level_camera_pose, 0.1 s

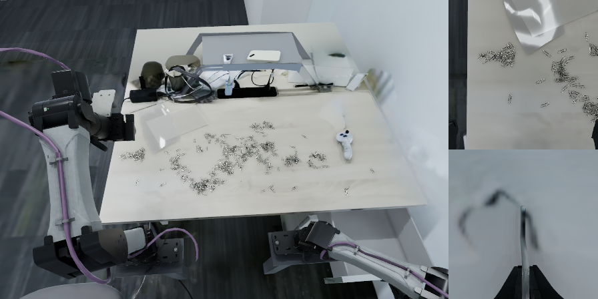R 567 928 30, -10 70 71, -100 -6 -8, 4. L -301 546 391, -2 87 49, 100 -1 5, 90. Camera 867, 0 85 52, 100 0 0
R642732257490570571400494492004 L425637348498587549600499505090

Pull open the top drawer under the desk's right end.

R643732254494571571400499493000
